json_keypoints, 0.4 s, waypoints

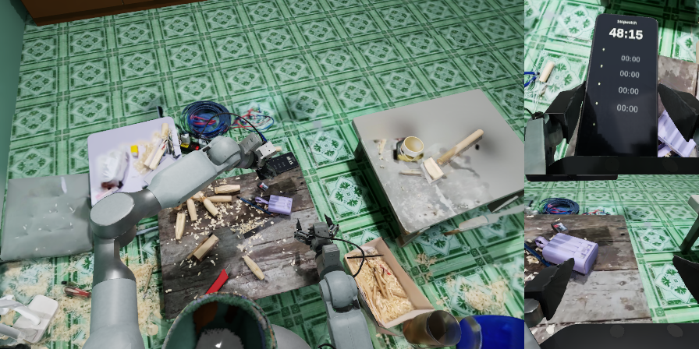R 510 -187 117, 88 20 -43, 24 -97 5, 92. L 695 -50 130, 35 -53 -77, -84 -54 -1, 71. Camera 72 -37 1183, 48 3 -88, 8 -100 1
{"right": {"points": [404.1, -210.7, 168.4, 496.5, -132.8, 114.3, 523.7, -241.4, 120.4]}, "left": {"points": [653.5, 13.8, 222.6, 657.1, -74.3, 129.3, 733.6, -24.8, 130.0]}}

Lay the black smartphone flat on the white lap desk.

{"right": {"points": [357.1, -156.8, 181.6, 414.3, -76.0, 93.6, 462.9, -176.6, 104.4]}, "left": {"points": [623.1, 157.9, 231.0, 665.3, 89.0, 138.7, 698.1, 127.5, 138.8]}}
